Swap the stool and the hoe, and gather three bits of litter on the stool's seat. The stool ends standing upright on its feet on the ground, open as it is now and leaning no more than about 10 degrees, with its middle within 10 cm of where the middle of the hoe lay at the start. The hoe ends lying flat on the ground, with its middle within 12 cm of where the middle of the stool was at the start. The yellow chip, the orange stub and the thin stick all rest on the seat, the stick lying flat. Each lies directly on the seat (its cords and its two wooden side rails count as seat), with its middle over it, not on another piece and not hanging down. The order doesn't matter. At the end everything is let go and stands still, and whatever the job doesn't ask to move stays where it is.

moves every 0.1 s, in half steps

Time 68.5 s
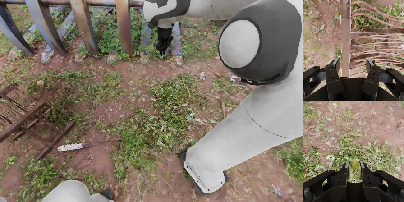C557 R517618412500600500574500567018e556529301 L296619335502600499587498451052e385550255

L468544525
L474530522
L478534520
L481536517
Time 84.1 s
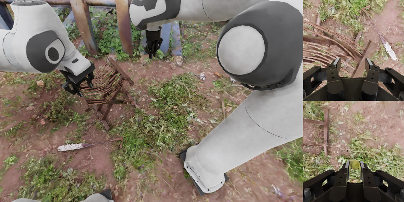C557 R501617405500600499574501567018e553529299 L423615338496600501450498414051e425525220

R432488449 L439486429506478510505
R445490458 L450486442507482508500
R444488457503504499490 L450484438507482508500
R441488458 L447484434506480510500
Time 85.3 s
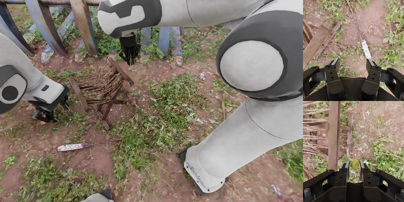C557 R472613386499600499576501565018e549528296 L403620310490600500475498403054e423530194

R424494465 L447538443506472515500
R437498474501504498490 L457528458507478513500
R431502476 L462538465508478511500
R427502475 L465548472508476511500
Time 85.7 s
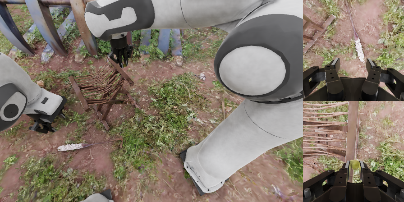C557 R462612379499600499577501564018e547529296 L398628303488599499485497401054e425532190

R418502471502504497490 L463560472507474513500
R434502479 L468546480505478512500
R430502477 L471554486503480511500
R428502478502504497490 L471562495505478512500
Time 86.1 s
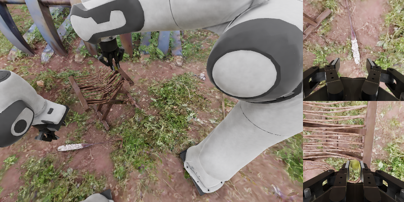C557 R452611374499600499577502563018e543530297 L396637298486599499495499400054e427532190

R424500476502504497490 L470570500503478511500
R435502482 L471562502501482510500
R440502485 L470558504499484511500
R447502489 L468550508499484511500
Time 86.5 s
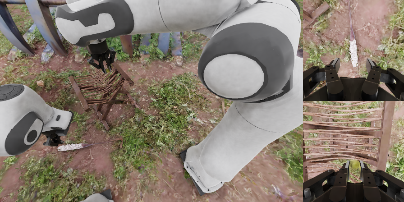C557 R443610368499600498578502563018e540531298 L395647296484599499503500400054e428530194

R454502493502504497490 L469544510500486512500
R457502495504504497490 L471538511500488509500
R463502498 L474530511500490509500
R468504500 L474522511500492509500
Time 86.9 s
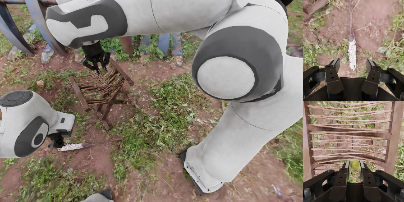C557 R438610366498600498579502562018e537532299 L395654295484599498508499400054e428528200

R472504501 L473518512501492510500
R474504502 L474516513501492510500
R474504502 L475516511501494510500
R474504502 L477516512500494509500
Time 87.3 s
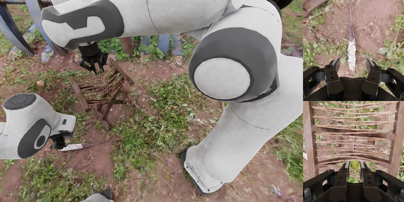C557 R435610364498600498579502562018e536533299 L394656295483598498511500401054e428527203

R477504504 L477512512500494509500
R483504506 L479506513500496509500
R488506509 L478502515500498509500
R490506510 L480498516501498507500
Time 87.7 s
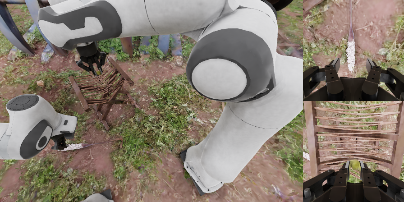C557 R434610364499600499579502562018e535533299 L394658295483598497512499401054e428527205

R492506510 L478496515501498507500e490498517
R492504507 L478496515501498507500
R494504506 L481496514501498507500
R497502505 L485498515
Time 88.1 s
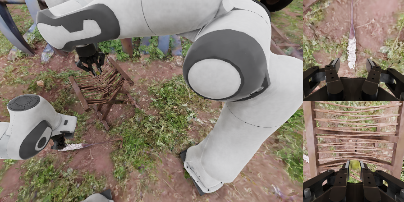C557 R433611365500600500579500561018e534534300 L392658295480598498512500401054e428527206

R500500504 L490498513
R503498502 L495500509
L500500504
hold
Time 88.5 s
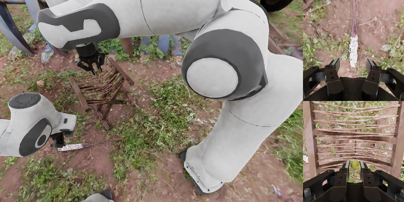C557 R433611365500600500579500561018e534534301 L391658297479598497513500401054e427526208

L504498500
L504498497
L502498497
L502498497
L502498497
L502498497
L502498497
L502498497
L502498497
L502498497
L502498497
L502498497
L502498497
L502498497
R503522499 L519520499501500494500
R502546501 L536542502502500488500
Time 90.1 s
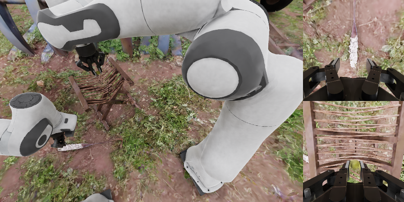C557 R433611365500600500579500561018e534534301 L392658297479598497512500401054e427526208

R500568500500502500490 L554564505503498483500
R496580503 L566582509503498479500
R494586506 L568594510501498478500
R491568509 L547580510500498484500
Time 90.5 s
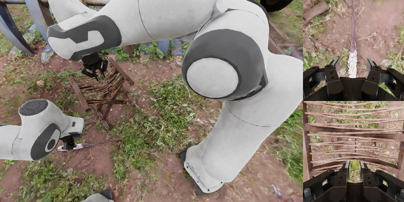C557 R434620364501600499579500561018e534535301 L401667297488599500513501401054e425526214

R489560512 L542582512500498484491
R487552516 L541584513501498482491
R487550516 L545588514502500480491
R487544516 L532578509499502486500
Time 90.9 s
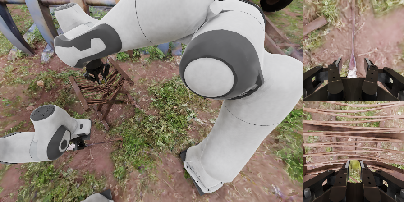C557 R434626363501600499579500562018e533535302 L410676298498600501515501401045e425526227

R487544516 L515578506498504495500
R487542516 L501572507
R487540516 L492566507
R487536516 L487562507
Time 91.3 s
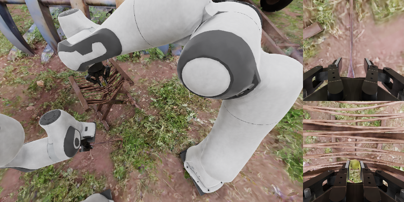C557 R434630363501600499579500562018e532536302 L413684298502600501515500401045e428527239

R487532516 L486552508499504506500
R487526516 L484546512499504506500
R487522516 L479540513499502506500
R487518516 L474538513
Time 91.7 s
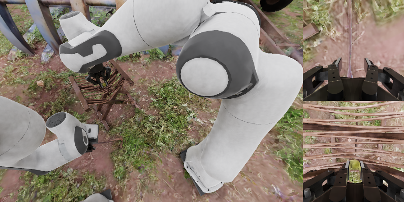C557 R434631363501600499579500562018e532536303 L414689298502600500515500401045e431529247

R487518516 L474536511
R489516512 L476538510
R491512509 L479536509
R493506505 L480532507
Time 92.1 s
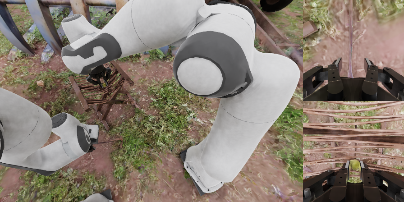C557 R433634365500600500580500560018e531537304 L414691298501600500515500401045e431530251

R495498502 L482528508
R495494502 L482522508
R496492500 L482520508
R497494501 L482518508
